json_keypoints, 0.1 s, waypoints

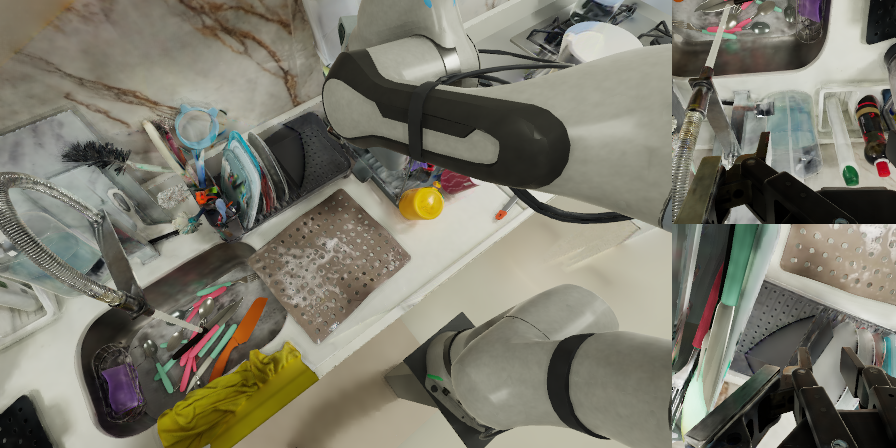R 489 -320 521, 29 5 -96, -39 92 -7, 29. L 346 352 594, 48 2 -88, 2 100 3, 88. Camera 131 -47 1014, 36 -26 -90, -58 -81 0
{"right": {"points": [454.2, -325.9, 635.7, 498.7, -342.6, 522.8, 479.2, -297.5, 519.2]}, "left": {"points": [287.8, 350.1, 699.5, 346.7, 405.9, 596.0, 344.6, 298.3, 592.8]}}

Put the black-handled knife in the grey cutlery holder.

{"right": {"points": [412.8, -184.1, 554.3, 452.9, -184.1, 438.6, 409.4, -161.8, 433.9]}, "left": {"points": [287.8, 350.1, 699.5, 346.7, 405.9, 596.0, 344.6, 298.2, 592.9]}}
